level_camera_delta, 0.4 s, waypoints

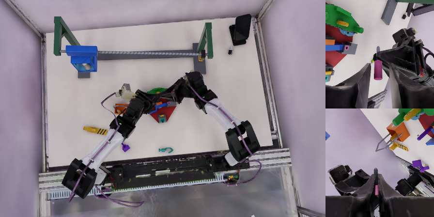R 5 1234 302, -84 50 21, 30 75 -60, 5. L -20 1217 282, 40 54 74, 42 -83 38, 27. Camera 1391, 1 98 19, 100 -1 0

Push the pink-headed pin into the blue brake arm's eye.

R500500500500500500495 L500501500500500500473
